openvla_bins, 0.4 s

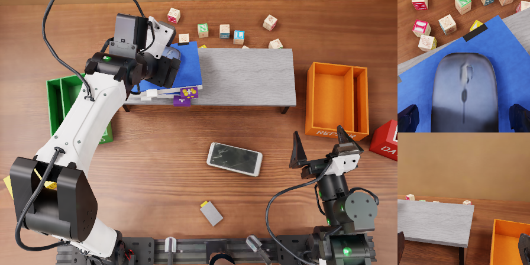R 262 3 730, -14 -94 31, 99 -14 3, 95. L -90 -170 815, 29 -26 92, 89 43 -16, 79. Camera 902, -2 -31 -95

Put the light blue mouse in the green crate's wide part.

128 128 128 128 128 128 255 128 129 136 125 129 128 213
